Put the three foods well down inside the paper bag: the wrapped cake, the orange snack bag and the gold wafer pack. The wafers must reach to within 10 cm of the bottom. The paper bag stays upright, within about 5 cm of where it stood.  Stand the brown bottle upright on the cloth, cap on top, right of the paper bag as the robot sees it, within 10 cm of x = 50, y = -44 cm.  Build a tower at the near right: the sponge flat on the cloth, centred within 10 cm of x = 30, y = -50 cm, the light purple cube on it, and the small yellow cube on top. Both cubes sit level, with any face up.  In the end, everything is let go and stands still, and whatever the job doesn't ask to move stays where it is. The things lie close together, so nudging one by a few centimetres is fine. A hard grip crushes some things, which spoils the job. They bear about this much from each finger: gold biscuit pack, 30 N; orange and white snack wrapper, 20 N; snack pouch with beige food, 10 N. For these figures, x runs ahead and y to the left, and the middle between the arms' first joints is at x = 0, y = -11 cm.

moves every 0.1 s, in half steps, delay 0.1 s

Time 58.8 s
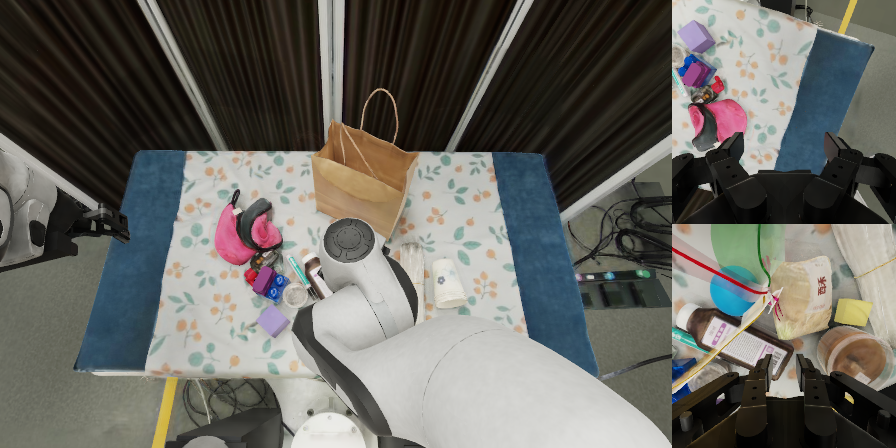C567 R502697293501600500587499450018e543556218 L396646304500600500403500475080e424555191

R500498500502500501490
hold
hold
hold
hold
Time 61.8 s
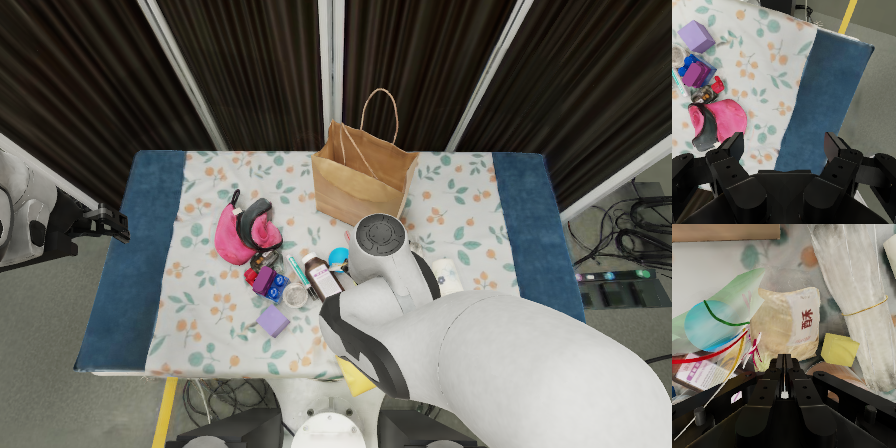C567 R513702300501600502589500454001e543557224 L396646304500600500403500475080e424555191

R511456548501514466499
R513474553501514466499
R513494553500512470499
R506508539498508480499
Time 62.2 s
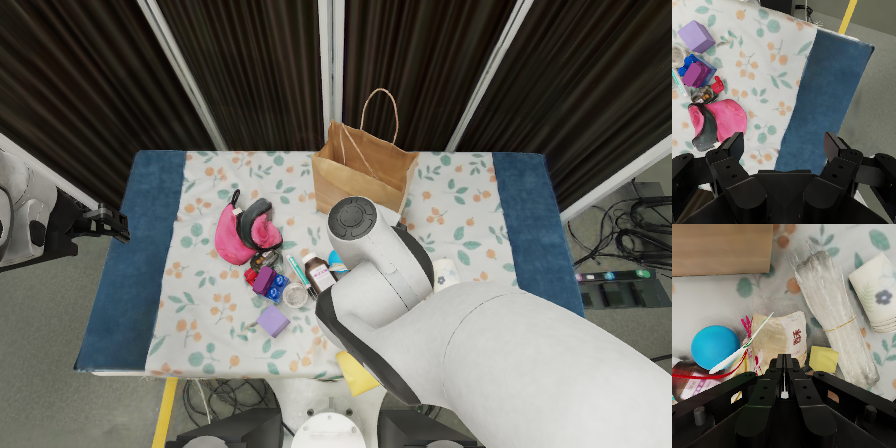C567 R517695305518598504585487449001e544557223 L396646304500600500403500475080e424555191

R500520537496508483499
R499528534495506487499
R501528535495506487499
R500528537495506487499
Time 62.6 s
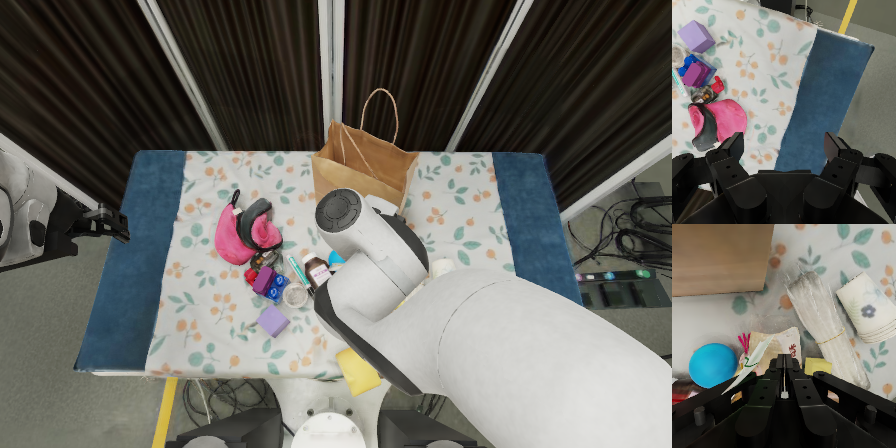C567 R519694309525597505583482447001e543557225 L396646304500600500403500475080e424555191

R501526535496506488499
R499524534496506490499
R498524532496506490499
R497522529496506490499
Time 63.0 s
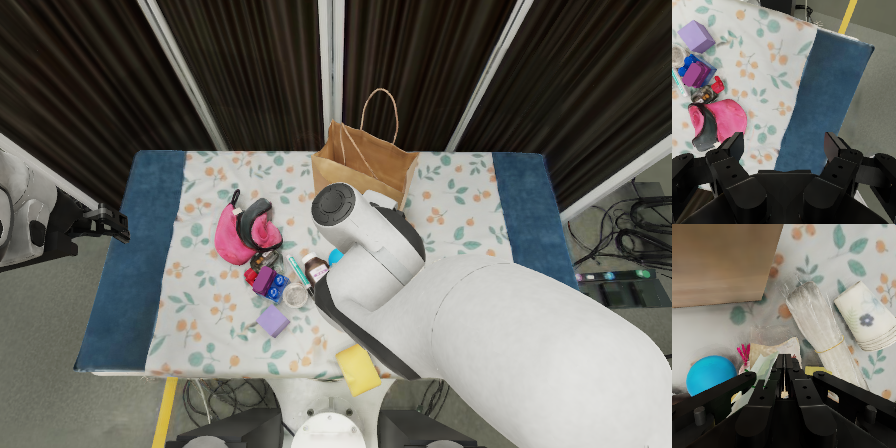C567 R520695312529596505581479446001e543558228 L396646304500600500403500475080e424555191

R495522524495504491499
R492522520496504494499
R491522516496504494499
R492520514496504494499
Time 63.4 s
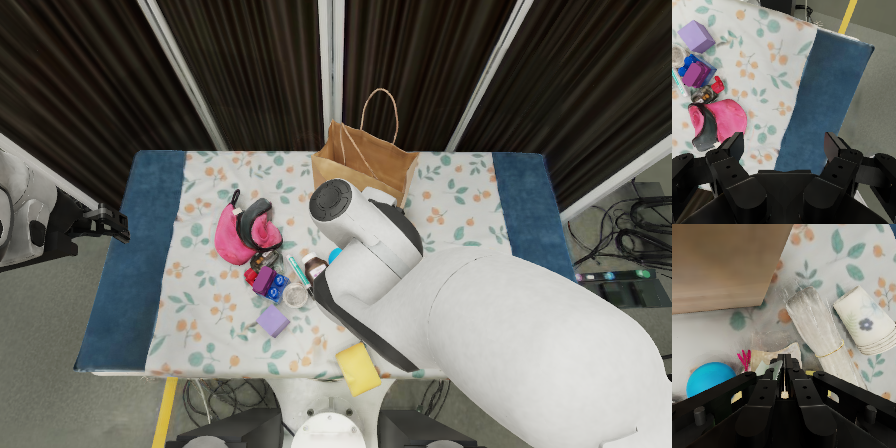C567 R521695313530595505581477445001e542559230 L396646304500600500403500475080e424555191

R492520514496504494499
R492520514495504496499
R492520514495502496499
R494518510
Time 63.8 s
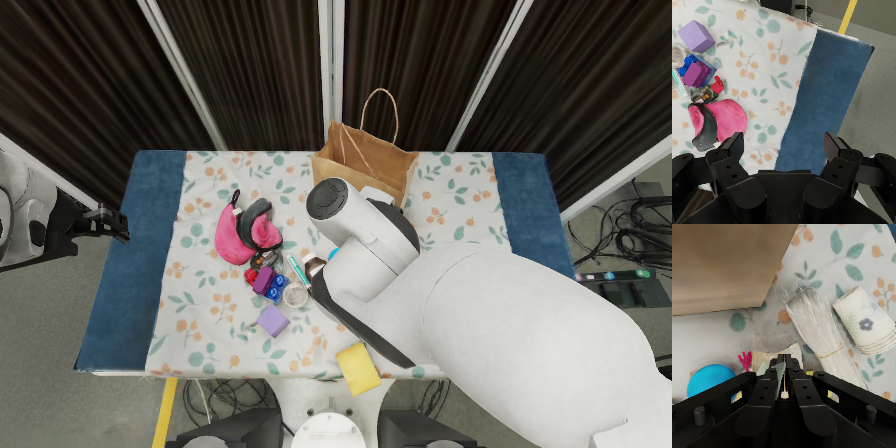C567 R521695314532595504580476445001e541560231 L396646304500600500403500475080e424555191

R496512505
R499506502
hold
R503492497
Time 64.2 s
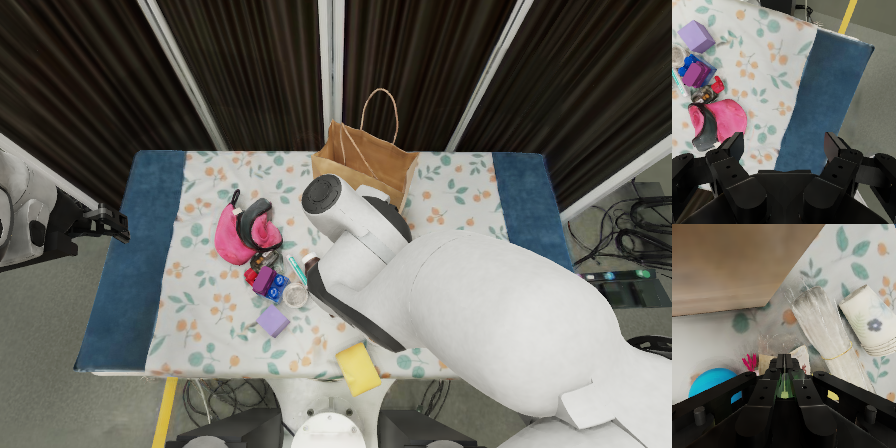C567 R520698315533594502579474445001e540561235 L396646304500600500403500475080e424555191

R502490496
R502492496
R502492496
R502492496
R502492496
R502492496
R502492494
R502494494
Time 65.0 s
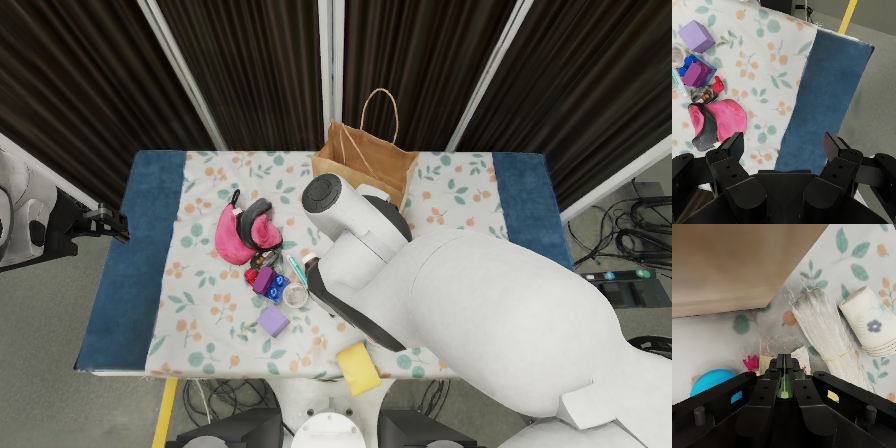C567 R520698316533594502579474444001e540561235 L396646304500600500403500475080e424555191

R502498494
R501502492
R501504492
R500504494
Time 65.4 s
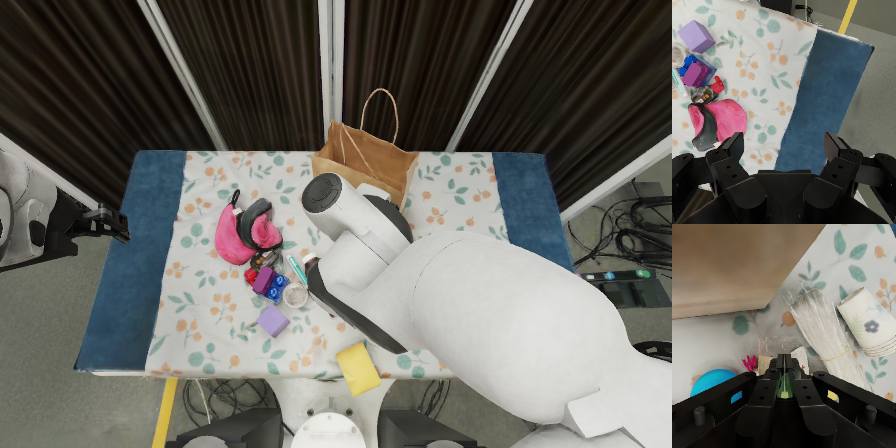C567 R520697316533594502579474444001e540561234 L396646304500600500403500475080e424555191

hold
hold
R497498503
R497500503
R497500503
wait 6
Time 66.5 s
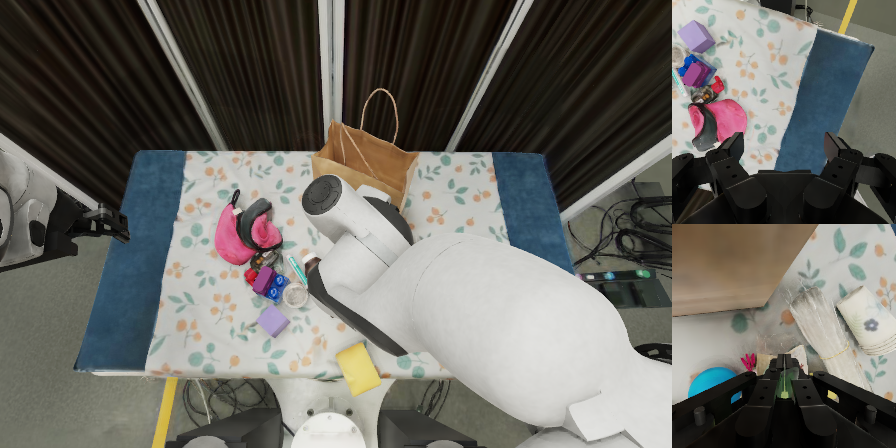C567 R520697315533594503579474445001e540561234 L396646304500600500403500475080e424555191

R500502500500500500540
R500502500500500500540
R500502500500500500540
R500502500500500500540
